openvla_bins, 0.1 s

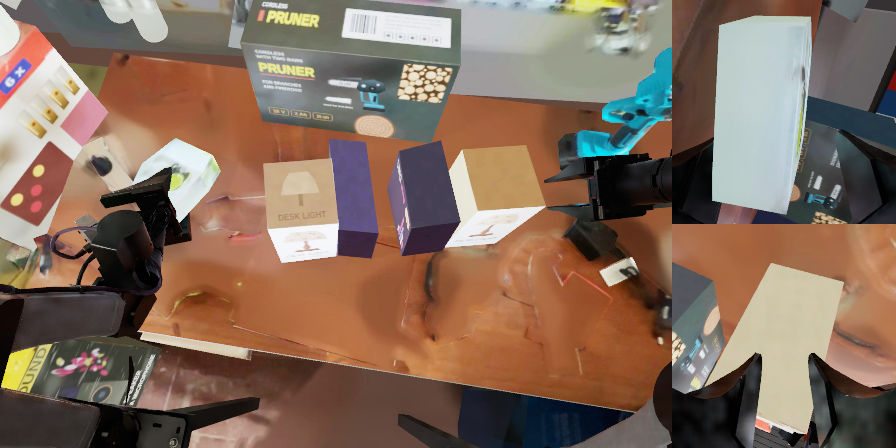R 349 -48 618, -24 3 97, 9 100 -1, 38. L -298 -59 721, -20 -71 67, -7 -68 -73, 82. Camera 708, 0 -37 -93

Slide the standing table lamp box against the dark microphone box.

127 129 133 128 128 128 204 129 128 128 128 129 128 254
